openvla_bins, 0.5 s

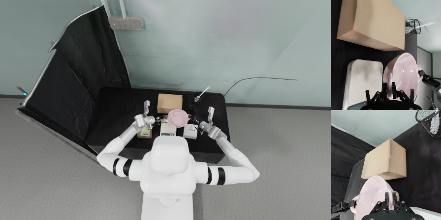R 201 52 1375, -55 -41 73, 66 32 68, 9. L -5 64 1365, 66 -7 75, 67 -39 -63, 11. Camera 1377, 1 -49 -87

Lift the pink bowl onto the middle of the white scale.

92 139 139 128 129 130 0 92 138 139 128 129 130 0
